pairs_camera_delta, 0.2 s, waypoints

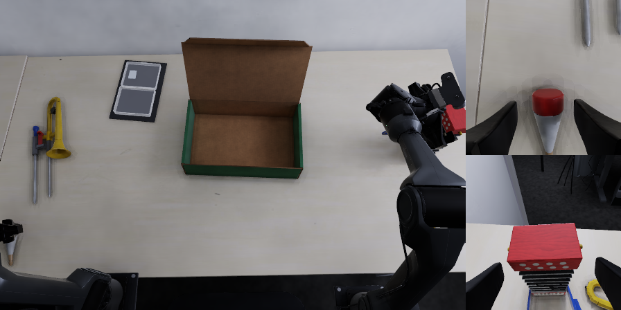R 498 -85 811, 82 9 56, 16 91 -38, 98. L -585 194 870, -4 9 99, 99 -16 5, 59. Camera 911, -1 -39 -92

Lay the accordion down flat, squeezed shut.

R: position x=+7 y=-3 z=+6 rotation rx=-0.5 ry=-0.1 rz=-0.1 grip=+1 | L: position x=+2 y=+1 z=+18 rotation rx=-0.1 ry=+0.2 rz=+0.2 grip=+1
